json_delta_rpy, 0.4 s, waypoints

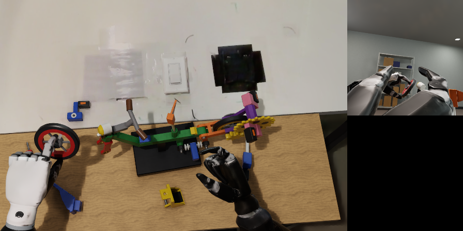R 342 -64 285, 16 80 58, 96 -26 8, 38, tips 15 84 170, 14 137 190, 6 91 124, -8 97 116, -31 110 118. L 425 234 221, 77 -36 -53, 53 -12 84, 59, tips -14 85 165, -13 160 170, -3 110 116, 11 112 111, 35 114 109. Camera 139 15 1118, 35 -4 -94, -12 -99 0

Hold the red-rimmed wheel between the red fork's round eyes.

{"right": {"position": {"x": -0.9, "y": 1.1, "z": 0.0}, "rotation": {"roll": -0.3, "pitch": -0.2, "yaw": 0.2}, "thumb": {"thumb_x": -0.1, "thumb_y": 0.8, "thumb_z": -0.3}, "index": {"index_x": 0.0, "index_y": -0.4, "index_z": 0.0}}, "left": {"position": {"x": -23.8, "y": -43.8, "z": 22.5}, "rotation": {"roll": 1.8, "pitch": -10.2, "yaw": -3.7}, "grip": 0.13, "index": {"index_x": 0.0, "index_y": -0.1, "index_z": 0.0}}}
